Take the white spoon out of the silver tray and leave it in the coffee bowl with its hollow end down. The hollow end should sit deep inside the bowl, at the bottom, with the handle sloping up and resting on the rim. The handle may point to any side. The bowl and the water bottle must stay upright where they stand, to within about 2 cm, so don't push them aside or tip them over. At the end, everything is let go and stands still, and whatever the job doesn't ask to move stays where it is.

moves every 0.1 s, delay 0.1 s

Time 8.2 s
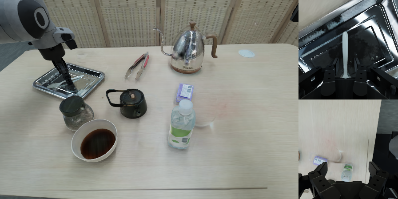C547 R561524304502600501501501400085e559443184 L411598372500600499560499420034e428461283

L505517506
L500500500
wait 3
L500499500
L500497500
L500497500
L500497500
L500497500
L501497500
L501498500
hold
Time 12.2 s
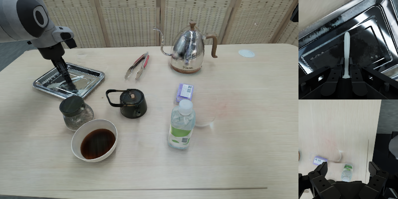C547 R561524304502600501501501400085e559443184 L411597372501600499560499420009e428461282

L504457495500505497491
L507439490500509494491
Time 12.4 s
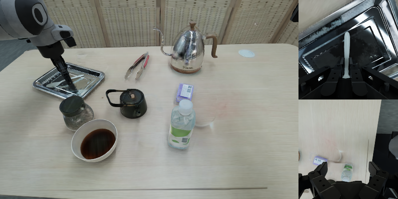C547 R561524304502600501501501400085e559443184 L411594372501600499559498419009e427459280

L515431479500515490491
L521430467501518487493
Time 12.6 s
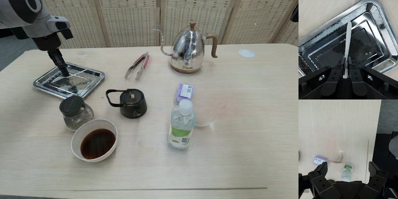C547 R561524304502600501501501400085e559443184 L413586372504600498555496417004e427456277

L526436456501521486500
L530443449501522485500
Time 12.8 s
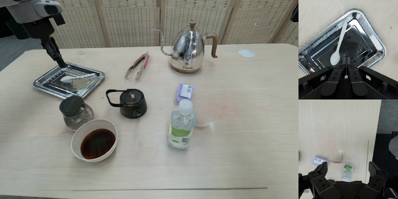C547 R561524304502600501501501400085e559443184 L416575369511599498547493412001e427450270

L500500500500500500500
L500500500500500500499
